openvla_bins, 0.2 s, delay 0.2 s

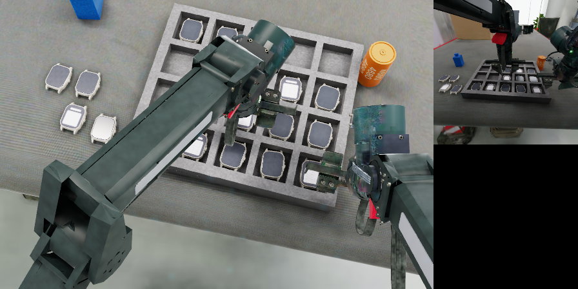R 220 58 782, 8 7 99, -97 -24 9, 52. L 43 -57 816, 8 10 99, -97 -22 10, 40. Camera 803, 0 -35 -94

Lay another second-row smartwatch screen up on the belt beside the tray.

128 128 128 128 128 128 150 128 129 130 128 128 128 117
